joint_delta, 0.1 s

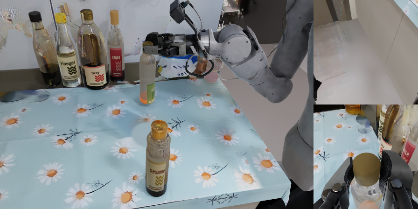R joints -75 -92 76 -127 -113 21 55, 511 -234 215, 95 -27 -14, -27 -96 0, 32. L joints 95 -73 -148 -117 14 -50 -71, 356 451 180, 90 -36 -25, -37 -93 2, 121. Camera 633 402 546, -19 -74 -65, -98 20 6

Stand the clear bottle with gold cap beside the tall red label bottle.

R564468494585369606526468
